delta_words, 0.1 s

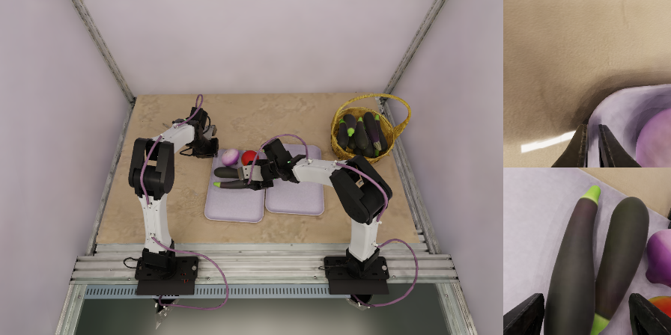R -26 897 464, -70 70 13, -19 -36 91, 61. L -163 935 591, 29 94 17, 96 -28 -8, 11. Camera 954, -1 87 49, 100 1 0

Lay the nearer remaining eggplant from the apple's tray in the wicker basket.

R right 3 down 25 near 2 tipnear 1 cw 1 tipright 2 open 1 L left 6 down 14 near 8 tipnear 2 tipleft 3 close 11
